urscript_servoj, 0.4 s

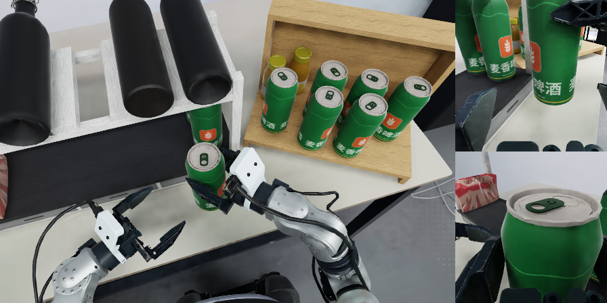R joints -34 -20 6 -38 44 63 4, 316 10 201, 66 74 -9, 75 -66 -1, 66. L joints -2 30 15 -33 -32 36 -50, 271 90 148, 58 -81 -5, -81 -58 1, 86. Camera 64 9 681, 49 -8 -87, -16 -99 0
servoj([-0.5871, -0.3494, 0.1100, -0.6615, 0.7681, 1.1002, 0.0658]) # right
rq_move(60) # right
servoj([-0.0262, 0.5206, 0.2593, -0.5781, -0.5616, 0.6268, -0.8717]) # left
rq_move(0) # left

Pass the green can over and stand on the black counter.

servoj([-0.6432, -0.3072, 0.1379, -0.6304, 0.7525, 1.0684, 0.0609]) # right
rq_move(100) # right
servoj([-0.0253, 0.5192, 0.2523, -0.5820, -0.5589, 0.6290, -0.8707]) # left
